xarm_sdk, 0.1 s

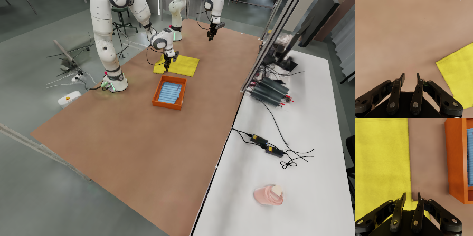R 261 -129 36, -1 1 -100, 21 -98 -1, 40. L 481 382 172, 0 0 -100, -32 -95 0, 40. Camera 873 -1142 877, -24 53 -81, 88 48 5
right.set_servo_cartesian([260.8, -129.2, 36.1, -179.4, 0.2, 12.2])
right.set_gripper_position(386)
left.set_servo_cartesian([481.1, 381.6, 172.0, 179.9, -0.2, -18.6])
left.set_gripper_position(387)

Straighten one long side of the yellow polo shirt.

right.set_servo_cartesian([262.5, -122.2, 14.6, -179.8, 0.0, 12.4])
right.set_gripper_position(391)
left.set_servo_cartesian([481.1, 381.6, 171.9, 179.9, -0.2, -18.6])
left.set_gripper_position(386)
